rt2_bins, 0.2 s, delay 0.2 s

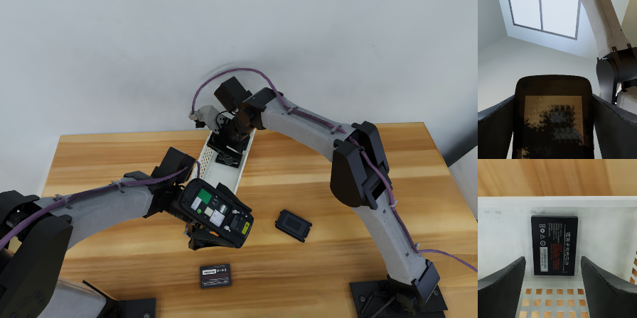R 408 36 39, 14 42 -90, 94 -35 -1, 58. L 132 41 197, -49 -86 -11, 87 -49 -2, 75. Camera -47 72 742, 52 -7 -85, -8 -100 4

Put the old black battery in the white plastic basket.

0 129 129 156 134 121 128 85 128 128 128 128 128 128 156
